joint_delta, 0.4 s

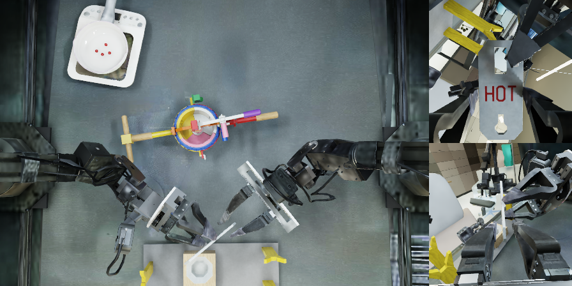R joints -6 15 47 -47 -70 27, -116 -24 144, -62 78 -1, 78 61 -14, 23. L joints -1 15 47 40 -69 42, -136 20 151, -63 -78 0, 40 -32 86, 51. Camera 0 7 849, 7 0 -100, 0 -100 0

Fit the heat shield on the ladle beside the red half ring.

R503500490498501503501 L500500500500500500489
